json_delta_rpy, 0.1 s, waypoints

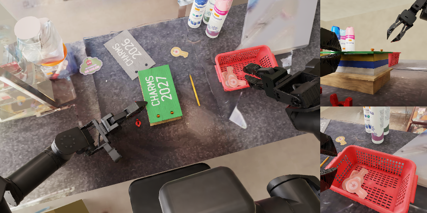R 412 -319 144, 61 20 -77, -73 -25 -64, 23. L 415 51 73, 34 -94 0, 1 0 -100, 4. Camera 166 54 931, 25 -6 -97, -25 -97 0

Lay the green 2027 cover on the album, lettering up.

{"right": {"position": {"x": -0.9, "y": -0.7, "z": 0.6}, "rotation": {"roll": 0.2, "pitch": -0.1, "yaw": 0.1}}, "left": {"position": {"x": -0.3, "y": 0.2, "z": -2.2}, "rotation": {"roll": 0.1, "pitch": 0.0, "yaw": 0.1}, "grip": 0.00}}
